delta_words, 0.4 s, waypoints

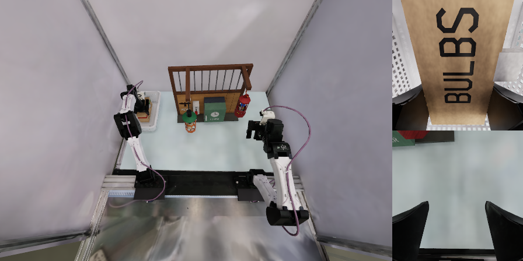R 317 722 413, 1 57 82, 100 0 -1, 81. L -421 894 678, 0 94 33, 100 0 1, 68. Camera 961, -2 86 50, 100 2 0

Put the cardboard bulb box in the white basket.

R right 0 tipaway 0 open 1 L right 1 down 5 near 2 tipnear 1 close 41
